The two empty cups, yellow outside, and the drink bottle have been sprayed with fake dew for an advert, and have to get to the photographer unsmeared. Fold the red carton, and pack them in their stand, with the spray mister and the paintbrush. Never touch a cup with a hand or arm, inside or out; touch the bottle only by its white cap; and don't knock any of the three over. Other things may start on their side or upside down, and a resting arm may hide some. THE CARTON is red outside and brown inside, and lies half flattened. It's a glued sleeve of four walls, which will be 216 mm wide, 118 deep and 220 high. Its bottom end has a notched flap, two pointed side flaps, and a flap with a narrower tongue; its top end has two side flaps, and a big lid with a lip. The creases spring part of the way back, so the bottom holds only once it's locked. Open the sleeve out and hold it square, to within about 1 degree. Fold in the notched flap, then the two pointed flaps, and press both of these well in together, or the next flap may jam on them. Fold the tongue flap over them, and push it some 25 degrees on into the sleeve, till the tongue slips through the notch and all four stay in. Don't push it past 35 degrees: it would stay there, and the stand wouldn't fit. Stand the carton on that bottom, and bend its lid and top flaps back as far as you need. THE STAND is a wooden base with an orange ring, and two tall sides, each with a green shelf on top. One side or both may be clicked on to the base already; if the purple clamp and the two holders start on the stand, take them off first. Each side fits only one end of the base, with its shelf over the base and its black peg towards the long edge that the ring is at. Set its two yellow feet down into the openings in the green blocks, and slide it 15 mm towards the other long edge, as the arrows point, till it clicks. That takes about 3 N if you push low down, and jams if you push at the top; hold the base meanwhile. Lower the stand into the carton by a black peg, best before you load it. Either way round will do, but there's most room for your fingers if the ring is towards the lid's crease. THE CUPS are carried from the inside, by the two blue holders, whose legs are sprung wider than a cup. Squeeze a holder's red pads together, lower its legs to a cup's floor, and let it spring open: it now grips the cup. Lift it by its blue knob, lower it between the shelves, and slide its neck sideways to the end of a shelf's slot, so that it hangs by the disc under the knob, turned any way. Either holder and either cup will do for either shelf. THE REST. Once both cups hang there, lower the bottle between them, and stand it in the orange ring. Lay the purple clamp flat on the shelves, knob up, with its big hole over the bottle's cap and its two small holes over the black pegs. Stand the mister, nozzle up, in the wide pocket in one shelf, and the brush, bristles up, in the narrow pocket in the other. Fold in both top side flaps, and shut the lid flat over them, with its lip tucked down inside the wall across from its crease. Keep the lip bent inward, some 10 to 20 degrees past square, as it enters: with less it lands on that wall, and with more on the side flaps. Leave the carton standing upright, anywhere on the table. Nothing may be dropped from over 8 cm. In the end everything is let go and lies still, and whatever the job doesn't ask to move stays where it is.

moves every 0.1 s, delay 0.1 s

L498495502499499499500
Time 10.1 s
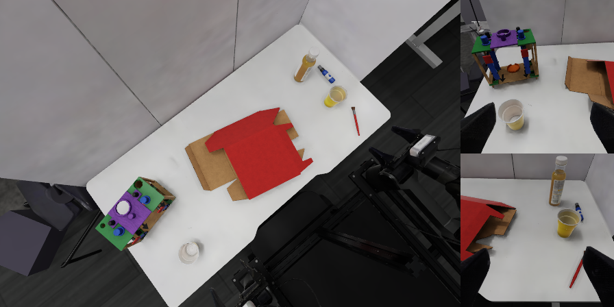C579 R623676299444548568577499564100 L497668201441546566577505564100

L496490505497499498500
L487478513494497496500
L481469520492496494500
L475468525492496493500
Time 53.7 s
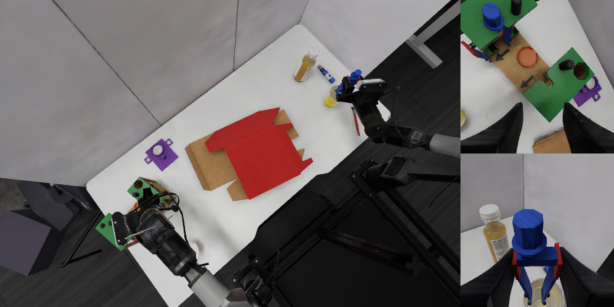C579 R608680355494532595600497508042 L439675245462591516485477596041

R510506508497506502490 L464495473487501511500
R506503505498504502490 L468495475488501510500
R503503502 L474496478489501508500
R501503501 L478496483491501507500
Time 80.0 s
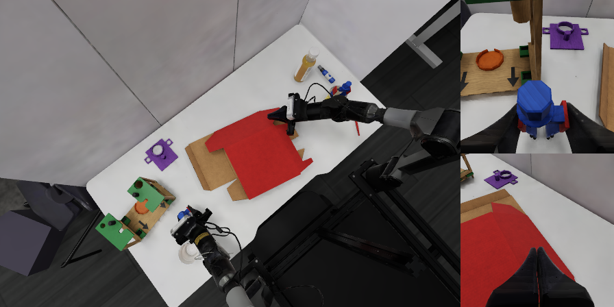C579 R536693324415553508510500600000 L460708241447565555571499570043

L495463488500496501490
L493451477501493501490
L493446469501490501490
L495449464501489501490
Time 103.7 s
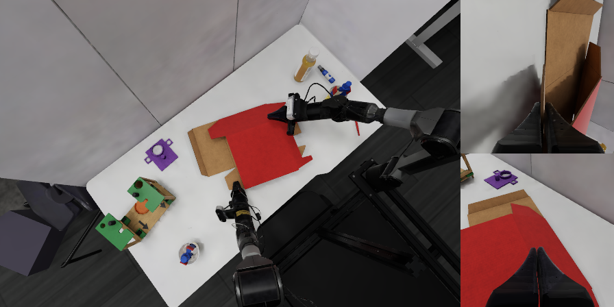C579 R536693324415553508510500600000 L507723267488560579479420557003

L500497499497501500498
L500497500
L500497500
L500498499
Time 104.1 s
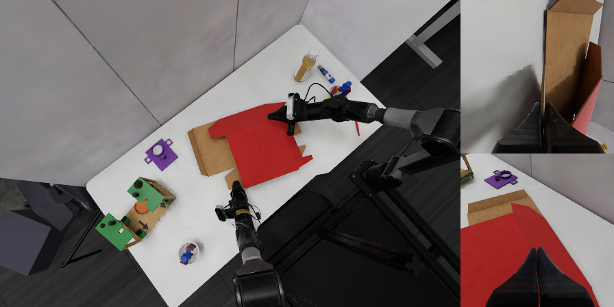C579 R536693324415553508510500600000 L507722268489561579479421558003

hold
hold
hold
L500499498497500499498
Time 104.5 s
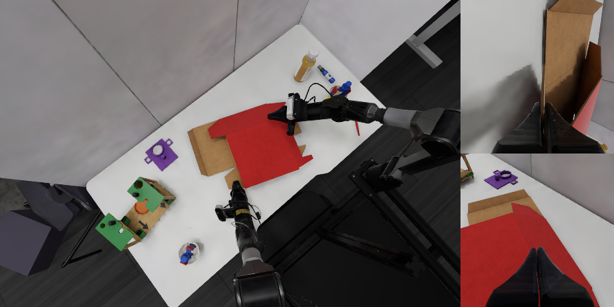C579 R536693324415553508510500600000 L507722268489561578479422558003

L500498497495499498498
L500497494490498497498
L501497492486496495498
L501498488483495493498
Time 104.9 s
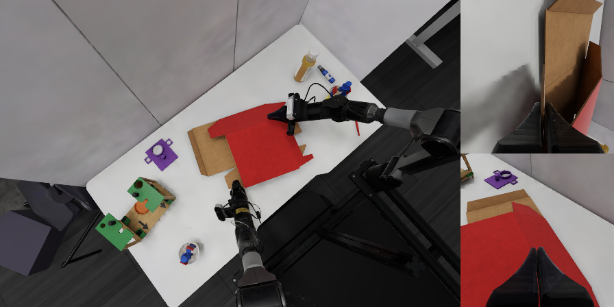C579 R536693324415553508510500600000 L506720268489564576479423561003

L502498486481494492498
L502499485481494491498
L503499485480495490498
L503500484480494490498
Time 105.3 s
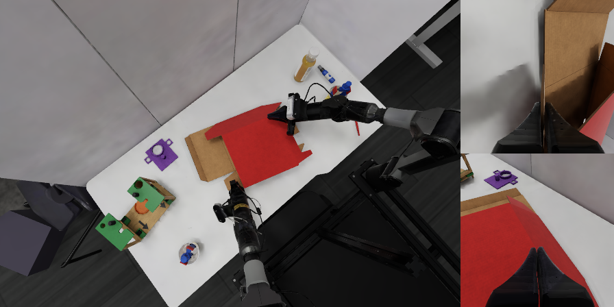C579 R536693324415553508510500600000 L506716266490577562471438573003

L502500484479494491498
L501502482479493491498
L499502482479494491498
L499503482479494490498
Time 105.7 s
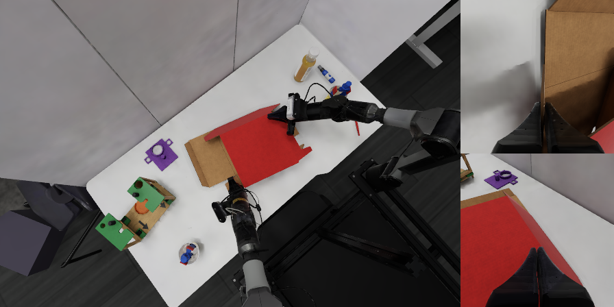C579 R536693324415553508510500600000 L506714264494588547462455581003

L500504483479494489498
L501507482479494489498
L501507482479495488498
L502508482479495488498
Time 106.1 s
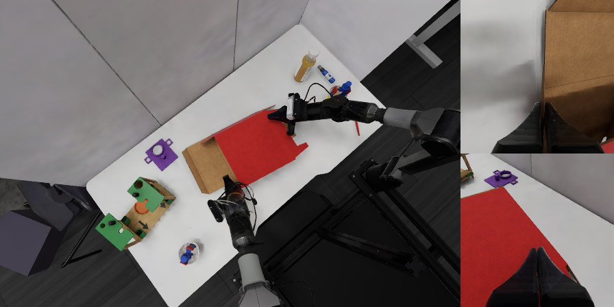C579 R536693324415553508510500600000 L505712261500595530454473585003

L502507482480495488498
L503507483483496490498
L504507485486497492498
L505508487490498494498
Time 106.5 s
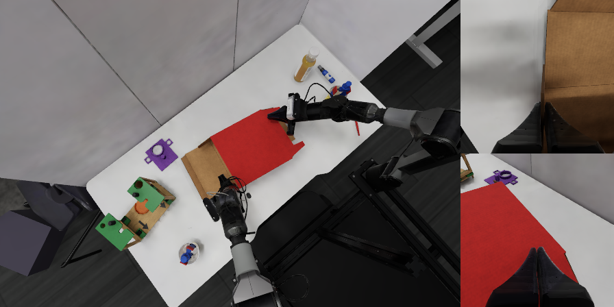C579 R536693324415553508510500600000 L503712259508599515449491586003

L505508489492498496498
L505507490494499497498
L505506492494499497498
L505507492494499497498
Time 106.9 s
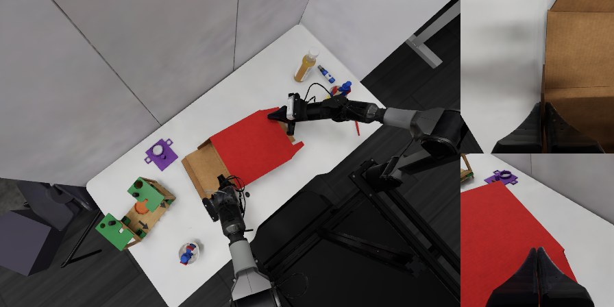C579 R536693324415553508510500600000 L504712258510599512449495586003

L504505493496499498498
L503504495497499499498
L502502497
L502502497
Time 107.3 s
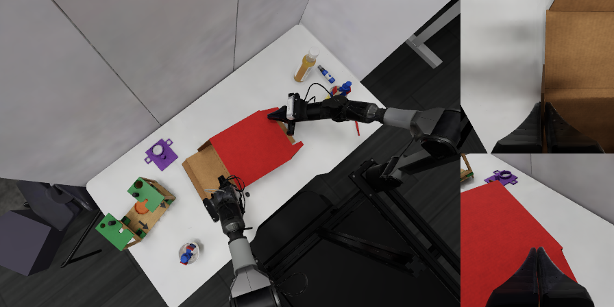C579 R536693324415553508510500600000 L504713257511599508448499585003

L500501498
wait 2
R497502500
R494504499
R487510497
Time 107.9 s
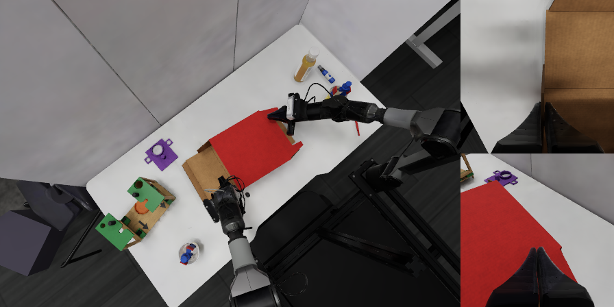C579 R535692324415552508510500600000 L505714256512599507447500585003

R481516496
R479521497500502499500
R480521498
R485517499
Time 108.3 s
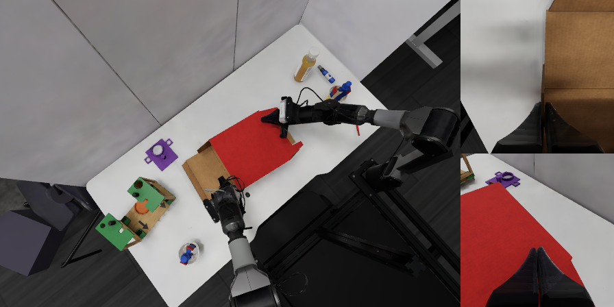C579 R529696322415552508510501600000 L505714256512599507447500585003

R488516500
R491515501
R493514501
R496514501
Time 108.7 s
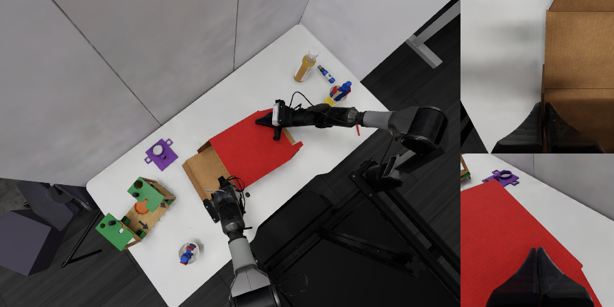C579 R525700322415552509511501599000 L505714256512599507447500585003

R498513502
R499512502
R499510501
R499511500
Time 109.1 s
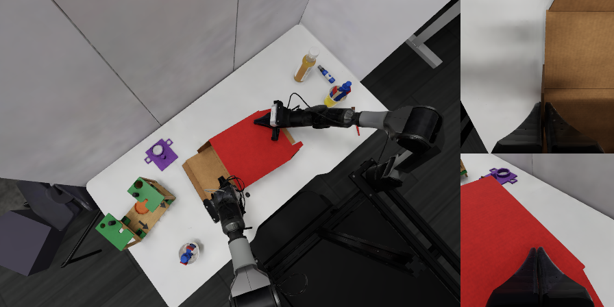C579 R525702322415552510511500599000 L505714256512599507447500585003

R500511500
R501511499
R501511499 L500500500500500500514
R501511499 L500501500500500500512
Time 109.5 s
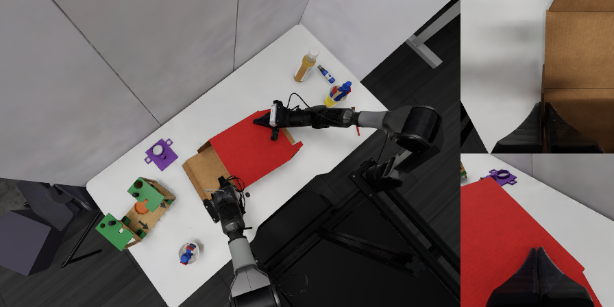C579 R524702322414551510511500599000 L505714256512599507447500585005

R502511499 L500500501501500500508
R502510500 L499498506
R502509500 L498497506503500500500
R502509500 L498497506503500500500
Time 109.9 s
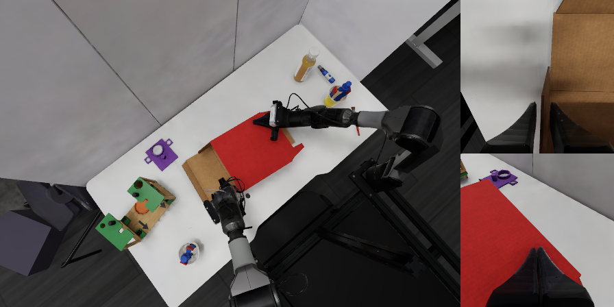C579 R524702322414551509511500599000 L505715254513599505448503585014

R503508500 L499497506
R503508500 L499497506
R503508500 L500498505503500498500
R503507500 L501499504504500496500
R503507500 L502499503506500492500
R503507500 L503500502508500488500
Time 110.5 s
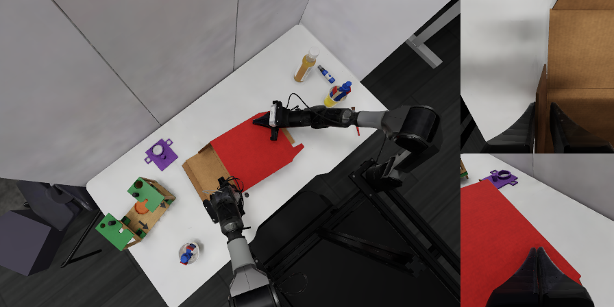C579 R524703322414550509511500599000 L505714255515599508448502585014

R502507500 L504501501510500485500
R502506500 L504501502511501484500
R502506500 L504501501507501489500
R502506500 L503501501504500495500
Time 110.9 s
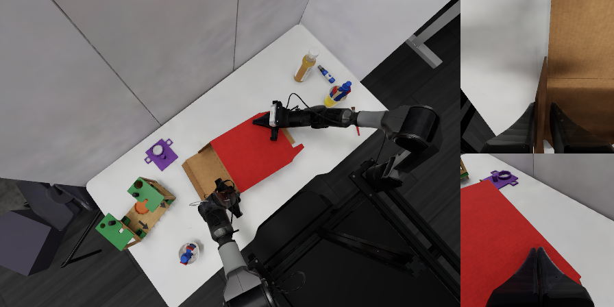C579 R523703322414550509511501599000 L505714256530594518448501585014

R502506500 L503502499
R502505500 L502502499
R502505500 L502502498
R502505500 L502501498
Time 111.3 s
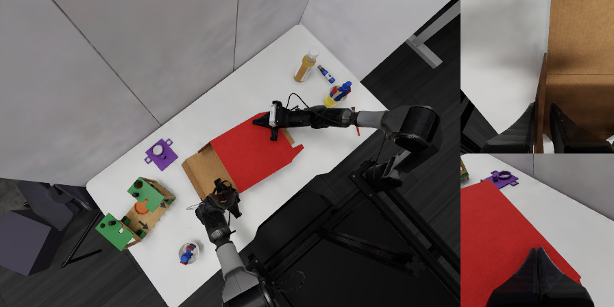C579 R523703322414550509511501599000 L506714257533592520448500585014

R502505500 L502501498
R502505500 L502501498
R502505500
R502505500
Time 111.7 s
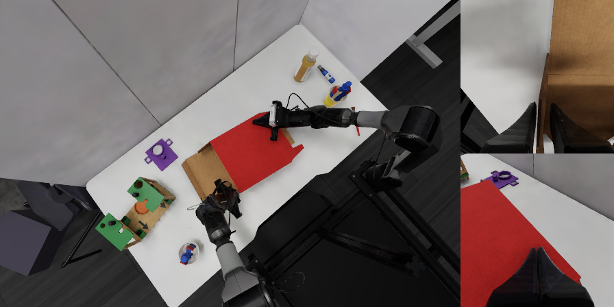C579 R523703322414550509511501599000 L506715256533592520448501585014

R502505500
R502505500
R502505500
R502505500 L501500501503501494500
R502505500 L502500502507501488500
R502505500 L504501503510501484500
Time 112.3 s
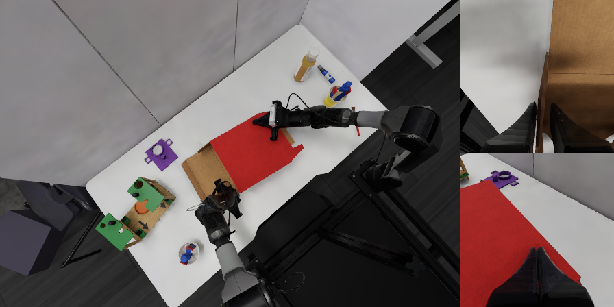C579 R523703322414550509511501599000 L506714257534592521447500585014

R502505500 L508502503510502482500
R502505500 L512502505509502483500
R502505500 L515502507508502484500
R502505500 L516503508506501487500
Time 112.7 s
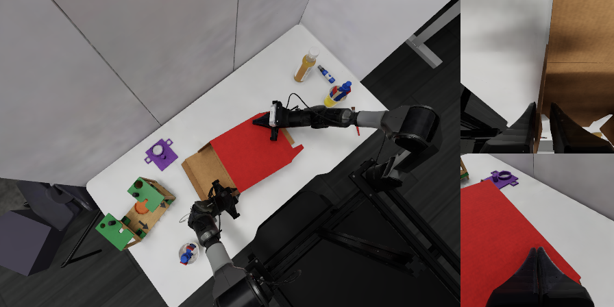C579 R523703322414550509511501599000 L507715258549582531447499585014

R502505500 L516504508504501490500
R502505500 L513504505502501493500
R502505500 L509504503500501495500
R502505500 L507503502500501497500
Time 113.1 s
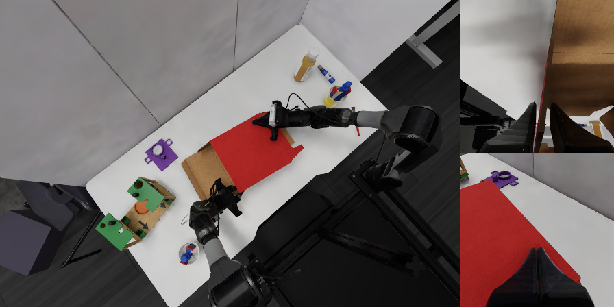C579 R523703322414550509511501599000 L511716260557574535447501585014

R502505500 L506502501
R502505500 L505501501
R502504500 L504501500
R502505500 L504501500499501499486
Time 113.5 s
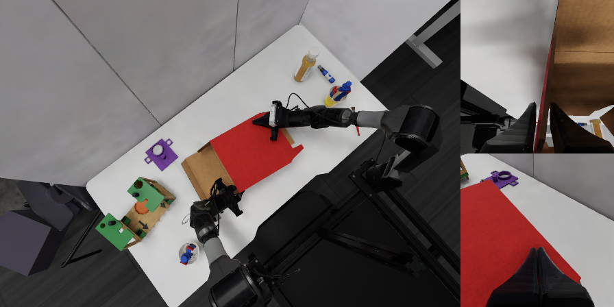C579 R523703322414550509511501599000 L512717261558573535447501585014

R502505500 L504501500499501499486
R503505499 L503501500
R503505498 L503502499498499498500
R503506498 L503501499498499498500
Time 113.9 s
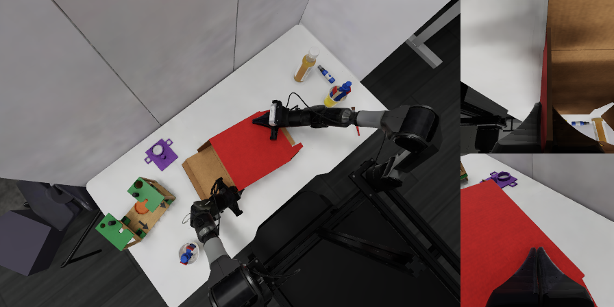C579 R523702323414550509511501599000 L512717261558573536449499586003

R503505498 L502501499498499498500
R503505498 L502501499498499498498
R503506498 L502501499498499498498
R503505498 L502501499498499498498
R503505498 L502501499
R502502498 L501501499
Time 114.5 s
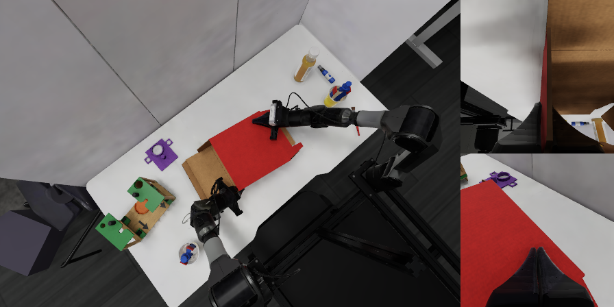C579 R523702323414550509511501599000 L512717261558573535449499586003

R502499498 L500501500
R503496497
R503494497
R503491497
